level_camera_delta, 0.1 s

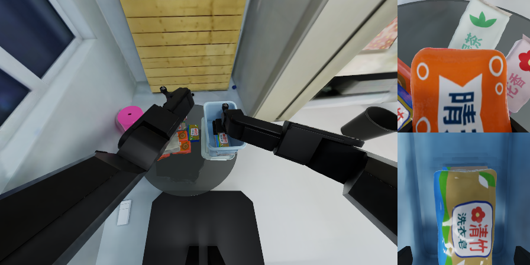R 126 551 327, -1 98 20, 100 1 5, 76. L -145 553 469, -32 90 29, 69 1 72, 59. Base. Camera 691, 0 86 51, 100 0 0

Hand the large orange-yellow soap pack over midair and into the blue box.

R496472499500499501502 L510486497505510498479 B500500500
